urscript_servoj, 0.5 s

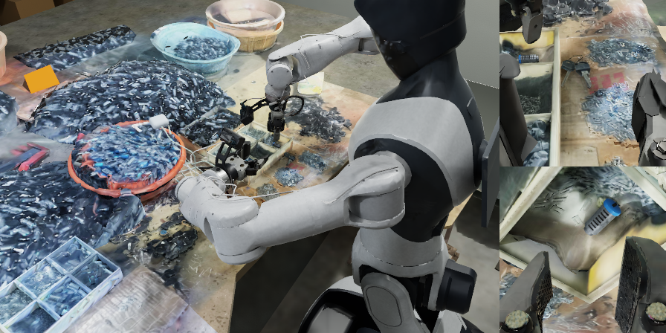R joints 30 -65 -30 -86 25 16 73, 447 -127 66, 0 -1 -100, 60 -80 1, 37. L joints 5 -42 15 -81 49 -51 51, 397 66 135, -14 -99 0, -99 14 0, 57. Camera -132 896 928, 42 -63 -65, -83 -56 1
servoj([0.5151, -1.1325, -0.5243, -1.5014, 0.4287, 0.2872, 1.2763]) # right
rq_move(177) # right
servoj([0.0929, -0.7259, 0.2685, -1.4150, 0.8582, -0.8972, 0.8924]) # left
rq_move(134) # left

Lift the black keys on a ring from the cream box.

servoj([0.5199, -1.0849, -0.4995, -1.6100, 0.7907, 0.9968, 1.0211]) # right
rq_move(164) # right
rq_move(131) # left
